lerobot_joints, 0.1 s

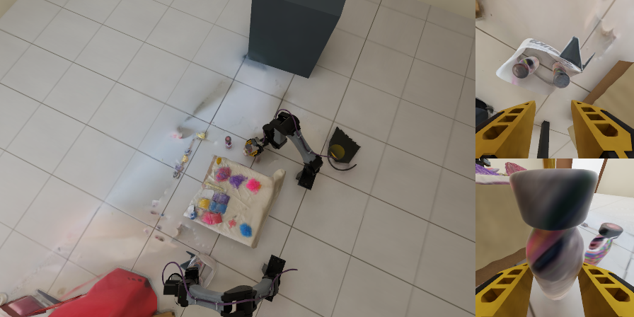R joints -23 150 46 67 -67 -37, 386 -310 -89, 64 73 -23, 75 -66 3, 55. L joints 22 121 88 -55 2 -8, 375 459 22, 5 -1 -100, 50 -87 4, 45. Camera 292 104 1285, 10 -24 -97, -92 -40 1
{"right_j1.pos": -23.5, "right_j2.pos": 150.4, "right_j3.pos": 45.7, "right_j4.pos": 67.3, "right_j5.pos": -67.4, "right_j6.pos": -37.2, "right_grip.pos": 59, "left_j1.pos": 22.2, "left_j2.pos": 120.9, "left_j3.pos": 88.0, "left_j4.pos": -54.5, "left_j5.pos": 1.7, "left_j6.pos": -7.5, "left_grip.pos": 48}

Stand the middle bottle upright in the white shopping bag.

{"right_j1.pos": -19.6, "right_j2.pos": 133.4, "right_j3.pos": 37.8, "right_j4.pos": 66.9, "right_j5.pos": -58.6, "right_j6.pos": -34.8, "right_grip.pos": 16, "left_j1.pos": 14.8, "left_j2.pos": 113.3, "left_j3.pos": 89.5, "left_j4.pos": -63.0, "left_j5.pos": 5.8, "left_j6.pos": -16.6, "left_grip.pos": 49}
